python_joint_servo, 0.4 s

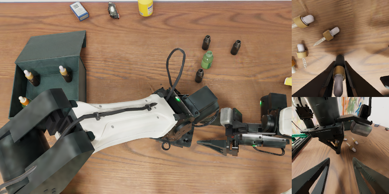R joints -7 106 29 -13 -75 -89, 224 -112 62, 12 96 -25, 99 -12 -1, 55. L joints -55 109 66 -41 -7 -44, 220 -30 37, 16 -2 -99, -19 -98 -1, 22. Camera 6 -4 711, 44 7 -90, 5 -100 -5
right.servo_j([-0.121, 1.844, 0.501, -0.228, -1.315, -1.561])
right.gripper.move(0.055)
left.servo_j([-0.959, 1.901, 1.160, -0.721, -0.121, -0.764])
left.gripper.move(0.022)

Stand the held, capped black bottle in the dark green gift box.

right.servo_j([-0.142, 1.874, 0.547, -0.137, -1.319, -1.454])
right.gripper.move(0.062)
left.servo_j([-0.908, 1.789, 1.220, -0.887, -0.115, -0.751])
left.gripper.move(0.010)
